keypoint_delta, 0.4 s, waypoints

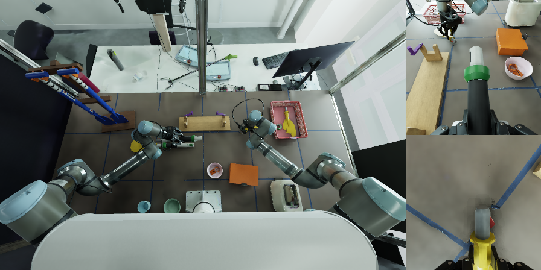R 375 1255 475, 11 99 8, -58 0 82, 29. L -147 1070 325, 63 77 0, -1 1 -100, 37. Camera 1276, -1 95 32, 100 1 0

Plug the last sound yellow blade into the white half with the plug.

R499499498484500524517500477 L500500500500500537499500463
